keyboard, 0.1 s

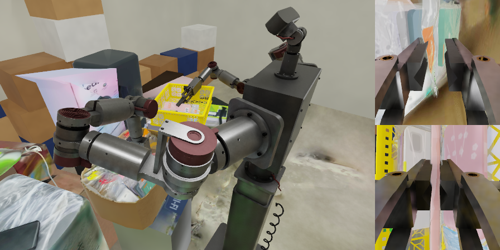R -51 630 1133, -61 47 -64, 13 85 51, 6. L -188 718 653, 4 100 -4, 93 -5 -36, 17. Camera 704, 0 56 83, 100 0 0

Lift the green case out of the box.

R> a1 f3 s1 x6 L> d2 f1 s1 i1 q1 l3 x1
